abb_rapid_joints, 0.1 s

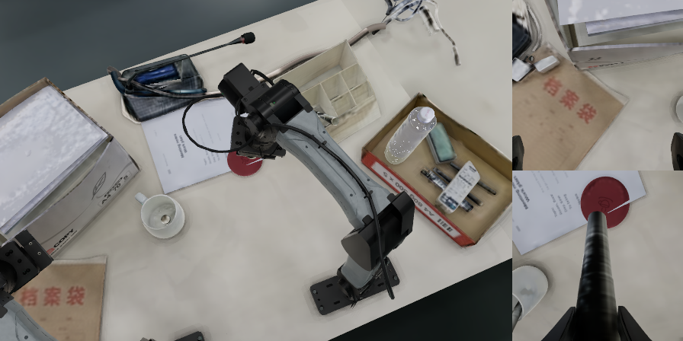R joints 20 99 104 -85 -4 46, 320 -103 235, 15 12 -98, -42 -89 -18, 27. L joints 32 78 97 -85 6 12, 242 365 307, 41 14 -90, 33 -94 1, 94. Camera 8 9 1082, 30 -11 -95, -36 -93 0
T_ROB_R: MoveAbsJ [20.0,98.8,104.3,-84.7,-3.7,45.8], vmax, fine, tool0;
T_ROB_R: g_MoveTo 27.3;
T_ROB_L: MoveAbsJ [32.4,77.9,97.2,-84.7,5.9,11.9], vmax, fine, tool0;
T_ROB_L: g_MoveTo 94.5;

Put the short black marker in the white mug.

T_ROB_R: MoveAbsJ [24.7,102.4,110.4,-86.7,-9.1,58.8], vmax, fine, tool0;
T_ROB_R: g_MoveTo 23.0;
T_ROB_L: g_MoveTo 95.6;
